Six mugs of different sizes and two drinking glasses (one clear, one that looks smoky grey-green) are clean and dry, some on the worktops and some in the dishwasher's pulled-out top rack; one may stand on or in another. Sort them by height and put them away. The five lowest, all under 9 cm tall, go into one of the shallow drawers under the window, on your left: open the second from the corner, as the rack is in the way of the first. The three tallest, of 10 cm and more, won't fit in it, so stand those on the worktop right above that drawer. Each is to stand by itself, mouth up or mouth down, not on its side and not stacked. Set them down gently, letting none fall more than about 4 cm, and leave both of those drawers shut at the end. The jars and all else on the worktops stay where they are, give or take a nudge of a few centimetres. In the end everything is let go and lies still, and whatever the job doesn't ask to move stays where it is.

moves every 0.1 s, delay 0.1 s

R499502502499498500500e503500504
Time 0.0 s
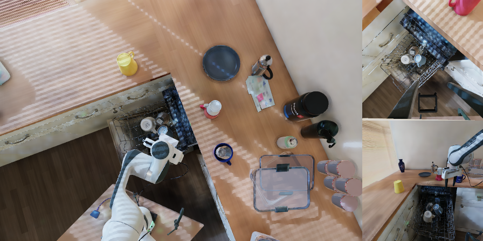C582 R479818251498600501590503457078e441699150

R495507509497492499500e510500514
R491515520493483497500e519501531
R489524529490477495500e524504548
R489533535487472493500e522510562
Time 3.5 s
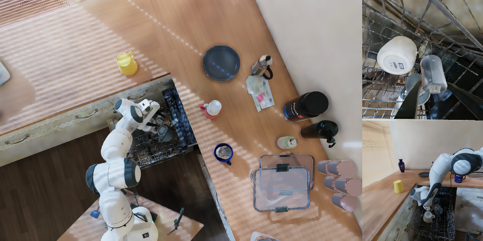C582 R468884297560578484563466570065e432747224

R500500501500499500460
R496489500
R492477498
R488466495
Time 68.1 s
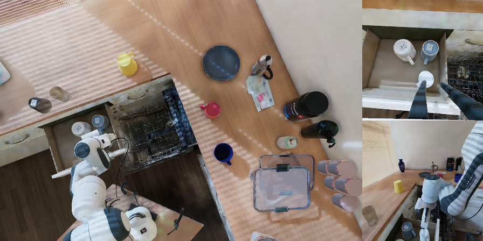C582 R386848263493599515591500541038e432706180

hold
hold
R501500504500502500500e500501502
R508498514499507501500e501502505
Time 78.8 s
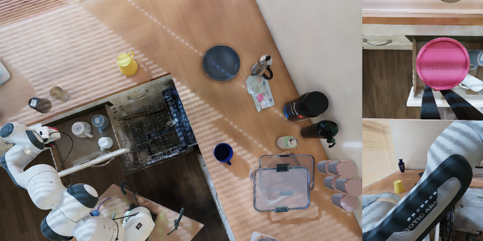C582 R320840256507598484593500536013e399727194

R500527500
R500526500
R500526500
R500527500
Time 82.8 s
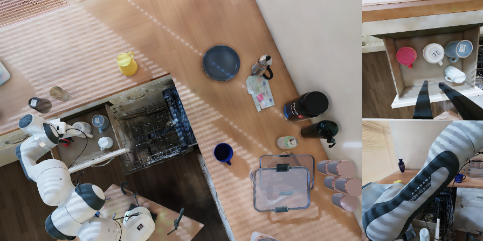C582 R342841261512597478597494524028e406723195

R587486552498504499500e532497517
R603484551497504499500e537497517
R618482547497504498500e542497515
R630481538496505498500e545498512
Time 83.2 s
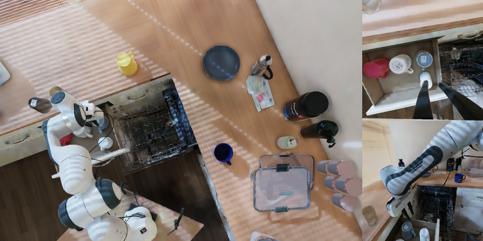C582 R378835284512596475598492518028e419722202

R638480526495506498500e547497508
R645478512495506499500e549497504
R647476496495507499500e549496498
R643475479494507500500e548496493
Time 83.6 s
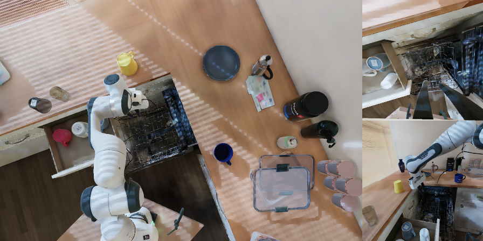C582 R445825296512594467599490507028e442721205

R636476466493507500500e545497490
R627477455494507501500e542498487
R614477445494507502500e538497484
R599477439495507502500e532496481
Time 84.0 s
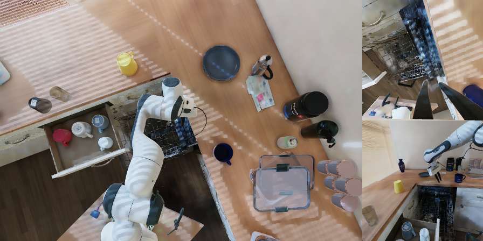C582 R503815280507590458599491496028e460719201

R583479440495506502500e527497483
R566482445495505502500e522498485
R550485452496505502500e517499487
R534489465498503501500e512499490
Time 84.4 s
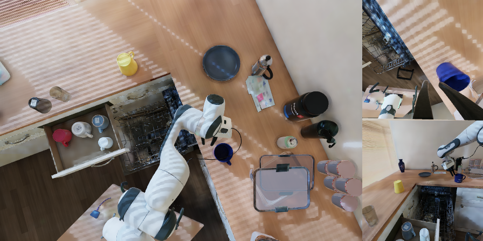C582 R537807255500587451599493487028e472718194

R518494480499501501500e506499493
R504498493e502500498
hold
hold
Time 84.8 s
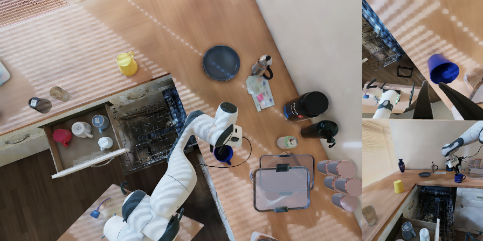C582 R545805248498587450599494485028e474717191

hold
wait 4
R500510500
R500519501499501499500
R501527501
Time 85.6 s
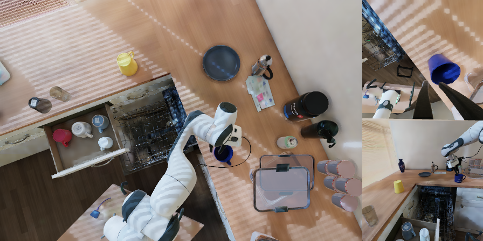C582 R544805247498586450599494485028e474717191

R501526501
R500518501
R500513500
R501507501501500500472
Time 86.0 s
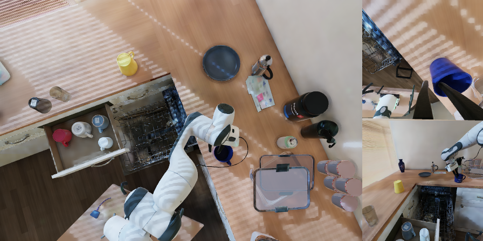C582 R544816248498586449598493484028e476719193

R501503501500500500472
R501500501500500500486
R500499501500500500495
R500499501500500500495
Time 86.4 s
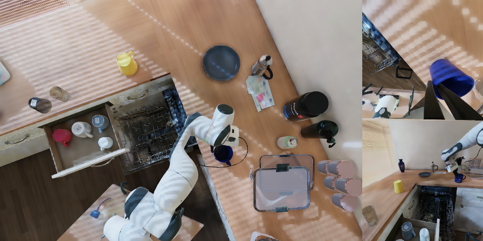C582 R544817248498586449598493484006e476719193

R500499501500500500495
R500484501
R499469500
R490452500502493501495
R481448500504487501495
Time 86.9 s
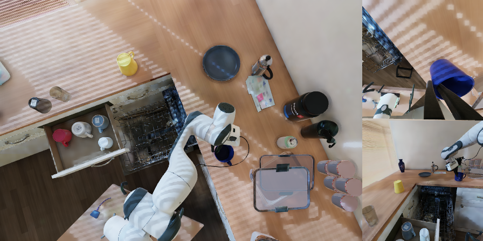C582 R544810248499586450599493486006e474718192

R480459499504487500495
R484470497503490501495
R496489497501495501495
R500498498
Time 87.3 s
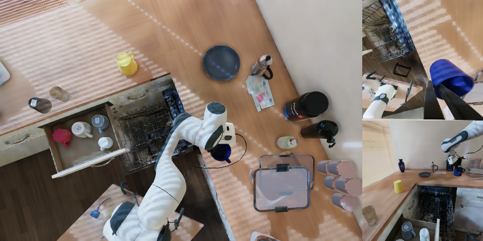C582 R537794248505589455600495502006e467710184

R501502499
hold
hold
hold
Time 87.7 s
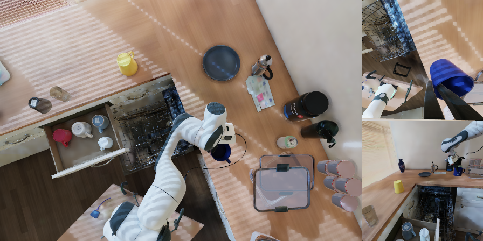C582 R537794248505589454600495502006e467710184

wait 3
R495501504e498500500
R481506519501499500495e496501506
R459514539502498500495e493504514
R435522557502498500495e489508522
R415527565502498501495e485511528
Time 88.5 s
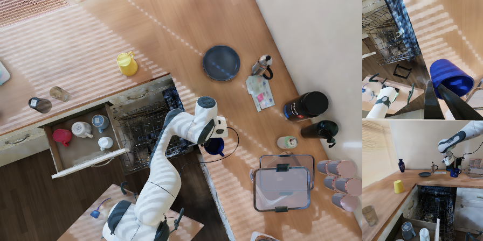C582 R525797259506590456600495505006e464711187

R397530567502497501495e479513531
R377532562502497501495e471514532
R359535551501497501495e463516531
R346535537500497502495e456517529
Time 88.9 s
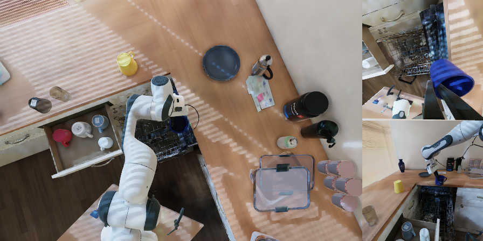C582 R478810285508591459599496510006e454716199

R340535519499498501495e451519525
R338535499498498500495e446520519
R342534478497498500495e443519511
R351531462497499499495e443519504
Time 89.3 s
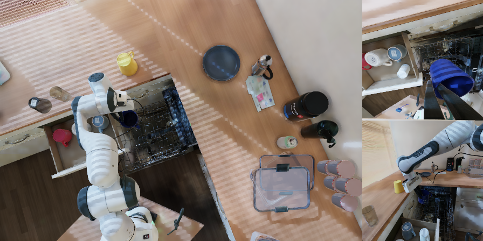C582 R409825288509590458599497515006e433724207

R367528450497499498495e446518498
R386525443497499498495e451517493
R406522441496500498495e458515491
R428518448497500498495e466513491
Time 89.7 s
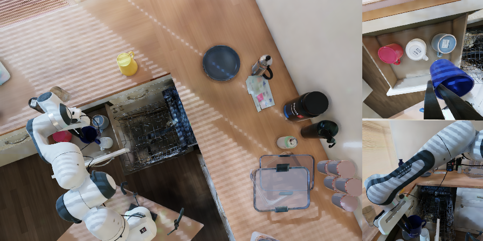C582 R355837265513588454598495518006e411730206

R450513460498500498495e476510492
R473507477e487505495
R492502493e496502499
hold
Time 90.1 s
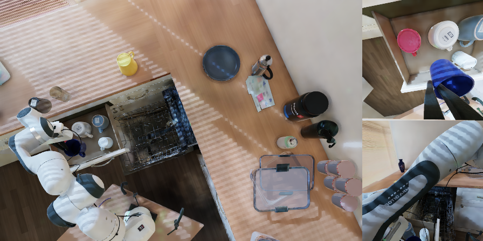C582 R336842250516587453598493520006e402734203

hold
R498500499
hold
hold
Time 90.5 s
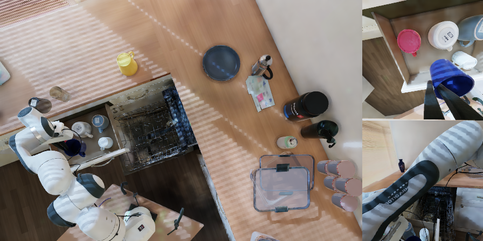C582 R336842250515587452598493519006e402734203

hold
hold
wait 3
R500510500
R500521500
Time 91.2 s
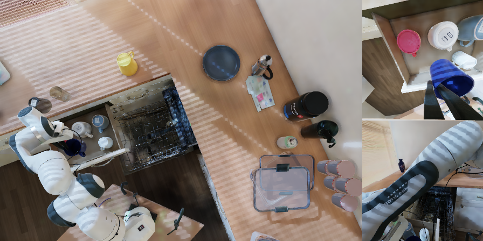C582 R336842251515586452598493519006e402734203

R500530500
R501530500
R501526501
R501525501
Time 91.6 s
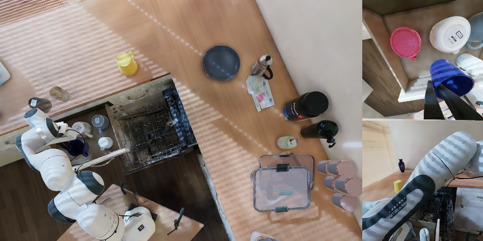C582 R336853250515586452598493519006e400739205

R500526501
R500526501
R500519501
R501514501
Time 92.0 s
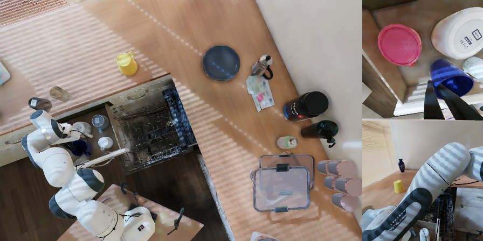C582 R337864250515586452598493519006e398743207

R500505501500500500523
R500501501500500500523
R500500501500500500515
R501502500
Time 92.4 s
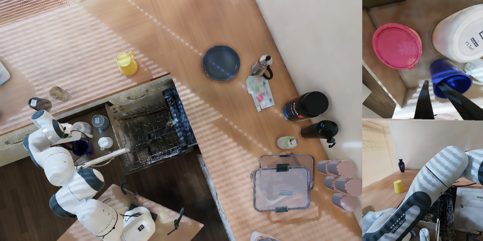C582 R336866250515586452598493519026e397745208

R501502500
R501502500
hold
R500488500
R500473500
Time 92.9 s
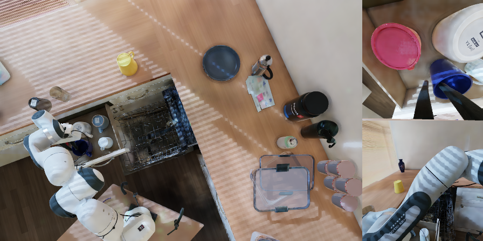C582 R337866251515586452598493519027e398744207

R506458491502499501500
R513457481505498502500
R521464468509497504491
R525469464511496505491
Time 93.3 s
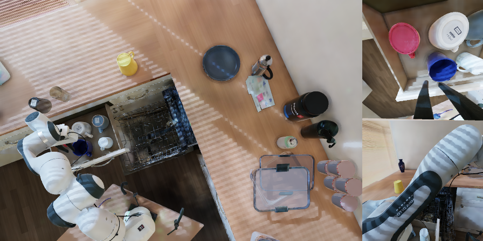C582 R339850246514589456598495520025e404731200

R527471462511496506490
R527471464511496506494
R526471464511496506492
R525471463511496506495
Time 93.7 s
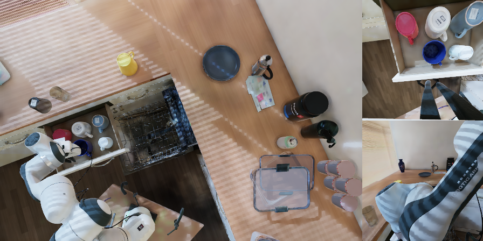C582 R349837232508595471597500525012e419710180

R524471465510496506500
R524472468509497506500
R519479476507498505492
R513486481505498504492
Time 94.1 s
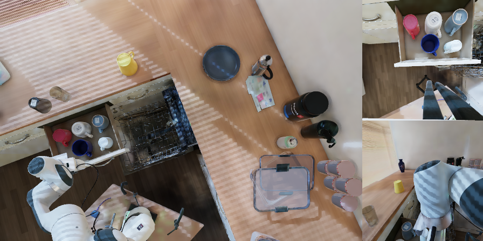C582 R358826220501599483595504530008e435700161

R504495491502499502500
R501499497
hold
hold
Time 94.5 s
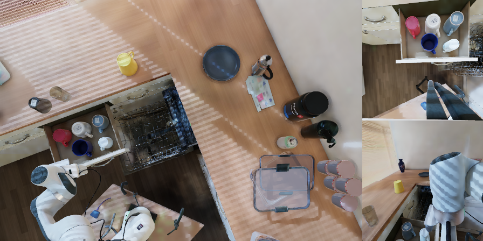C582 R361822215498599488595506532000e442699153

hold
R498502501e498500502
R496507502501499501500e496500504
R493515503503498502500e493500507
R491522503504498503500e492501510
R491527503505498504500e490501512
R490530504506497505500e487502513
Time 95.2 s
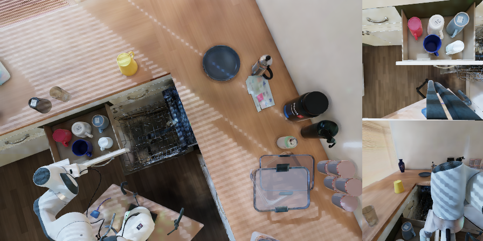C582 R358828216495599491594508534000e439700156

R491532504507497505500e485502514
R491533501508497506500e483503515
R492531500508496506500e483504514
R495529498508496506500e482505514
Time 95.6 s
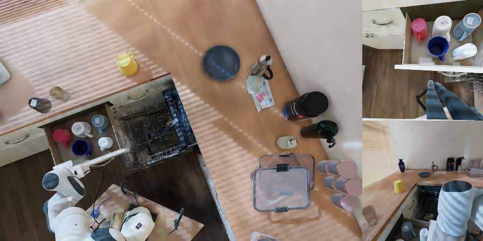C582 R354841217487599501591512539000e433701162

R496527497508496506500e481505513
R497524495508495506500e481506512
R500520494508496505500e482506510
R501515495507497505500e484506508
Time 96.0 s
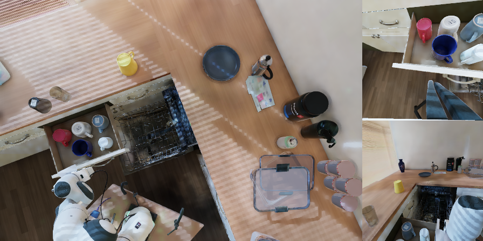C582 R353852216478597511587515546000e425703167

R501512495506497504500e486505507
R502509495505497503500e488505505
R502506496504498502500e491504503
R501503497502499502500e495502501
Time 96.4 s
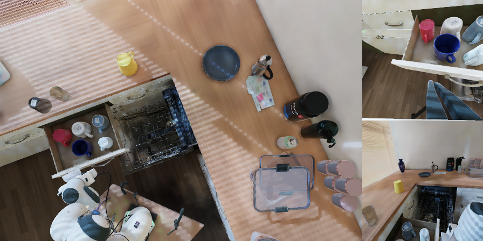C582 R353857214473595517585515551000e420705170

Re499501501
hold
hold
R499499498
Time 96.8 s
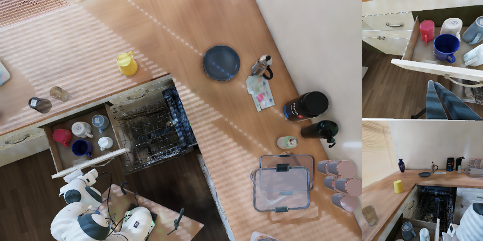C582 R353857214471594518584516551000e419706171

hold
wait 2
R499510503
R497521508501499499500
R495528512
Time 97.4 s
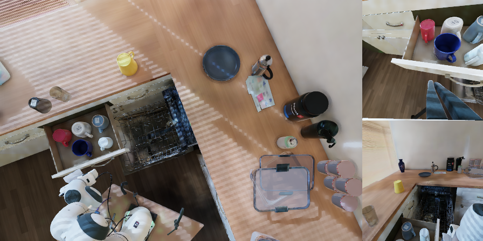C582 R353859214472594518584515552000e417707172

R494527512
R495513510
R496503509500501501500
R496498508
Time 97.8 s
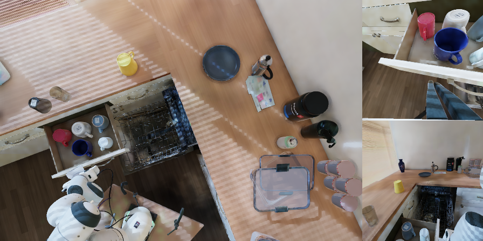C582 R352868218472594519584515552000e408713179

R496500507500501501500
R496501508
R496501508
R496501509501501501500
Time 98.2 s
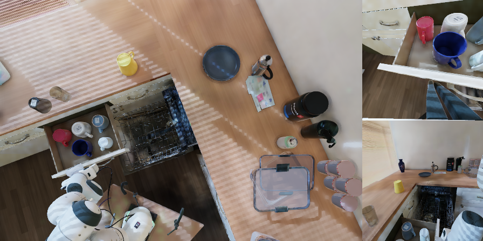C582 R350867221471594520585515551000e408714181

R495501511
R493500515502501502500
R492500518502502502500
R492500521502502502500
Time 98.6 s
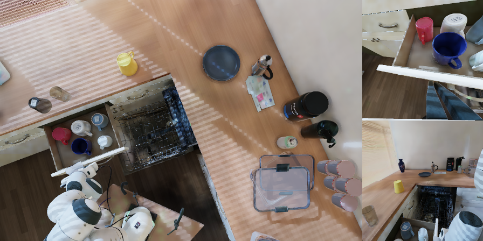C582 R349867225470593521585516549000e407715182

R491500523502502502500
R490500527502502502500
R489500529502502502500
R488500530502503502500
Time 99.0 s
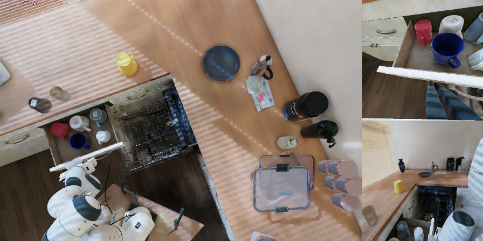C582 R346867233469592524587517547000e406717185

R489500530502503503500
R489500529503502503500
R489500529503502503500
R489500529503503502500
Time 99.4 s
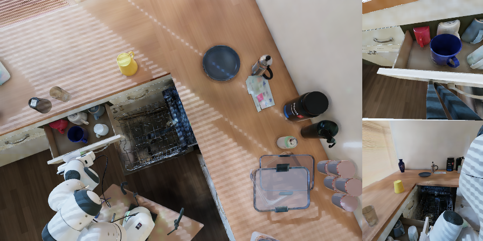C582 R342867244467590528588518544000e405720189

R488500529503502502500
R488500529503502502500
R489500530503502503500
R489500530503502503500
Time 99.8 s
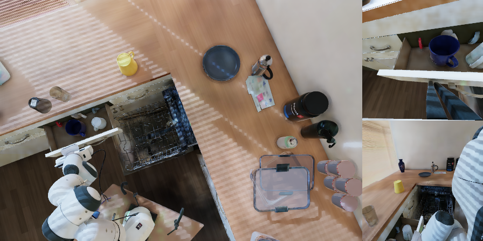C582 R338867254466588532589519542000e403724193

R489500529503502503500
R489500529502502502500
R489500529502502502500
R489500529503502503500
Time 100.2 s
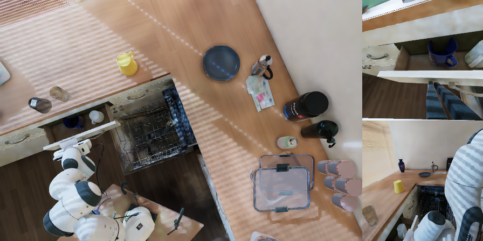C582 R334867265464586536589521540000e401728197

R489500529503502503500
R489500529503501503500
R489500529503501502500
R488500529504501503500
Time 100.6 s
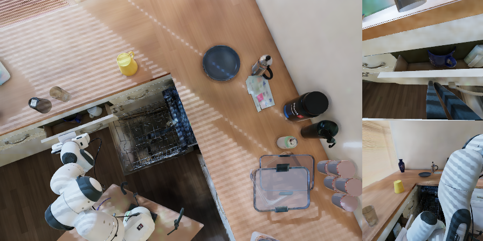C582 R330867275462584540590522538000e400733201

R488500529504502503500
R489500529503502503500
R489500529503502503500
R490500527503501503500
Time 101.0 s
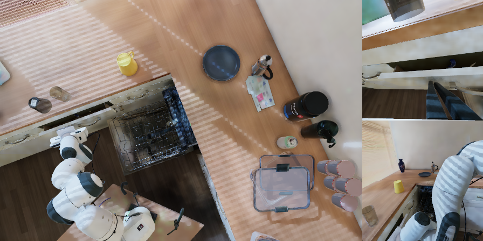C582 R325867286460580544590524537000e398739204

R491500524503501502500
R493500519503501502500
R494500515
R495500512
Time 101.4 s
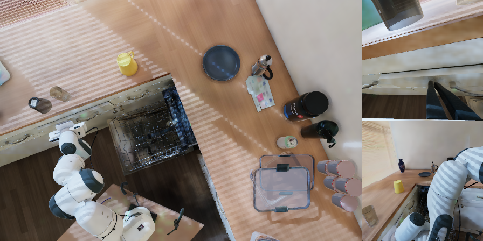C582 R322867294459578547590525537000e398744207

R496500510501500501500
R497500509
R497500508502500501500
R498500507
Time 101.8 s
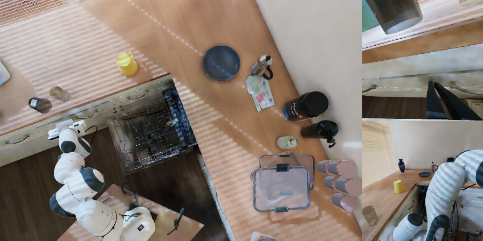C582 R321867297458577548589526537000e397745208

R498500506
R503491494
R507483482
R519470480499500499514
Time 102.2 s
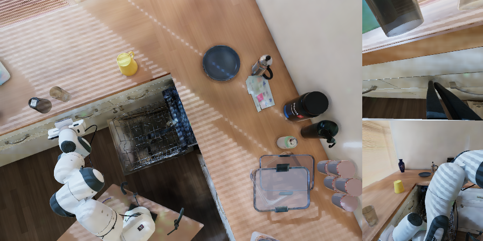C582 R321865296458576549589526537000e398744207

R527464486498499498508
R535460505497498496514
R535462514497496496509
R534464519497496496517
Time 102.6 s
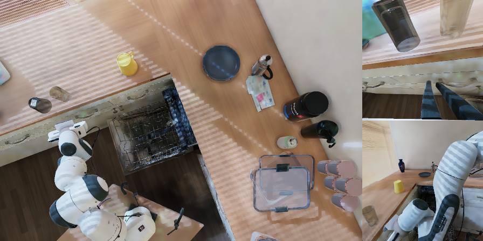C582 R332850294460579547590523538014e409729203

R533465518496496496512
R532464516496496495518
R531462518497496495513
R531463518497497496518
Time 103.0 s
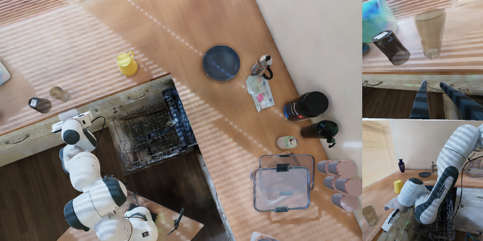C582 R346834302463583541589519541037e427720202

R531464518496497496512
R532463518496496496517
R531462518497496496512
R529465517497497496516
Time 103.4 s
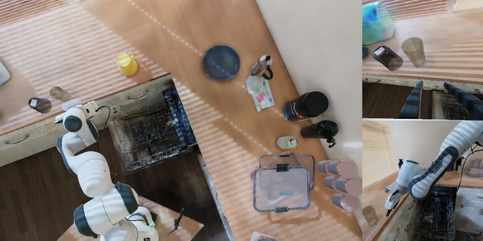C582 R360818310467587536588515545060e437715198

R528468516497497496511
R520475512497497497510
R515482509498498498505
R506494504
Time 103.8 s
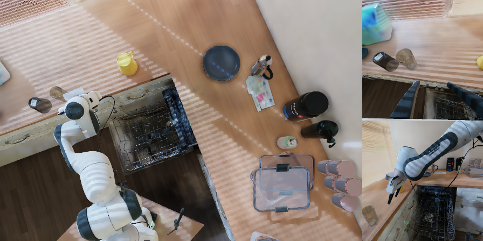C582 R371806316471590532587512547076e440712195

R501499501
hold
hold
hold
